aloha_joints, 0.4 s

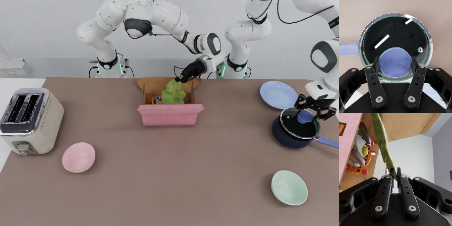R joints 48 47 41 -95 -82 42 43, 321 16 151, 68 -73 8, 10 21 97, 9. L joints 4 1 8 -118 -1 118 51, 528 561 150, 0 0 -100, -57 -82 0, 62. Camera 1052 -32 900, -58 1 -81, 0 100 2
[0.072, 0.012, 0.144, -2.056, -0.009, 2.064, 0.882, 0.71, 0.841, 0.821, 0.709, -1.663, -1.438, 0.737, 0.758, 0.10]

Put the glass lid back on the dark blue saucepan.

[0.072, 0.012, 0.143, -2.056, -0.009, 2.064, 0.880, 0.24, 0.837, 0.822, 0.711, -1.661, -1.434, 0.743, 0.760, 0.10]
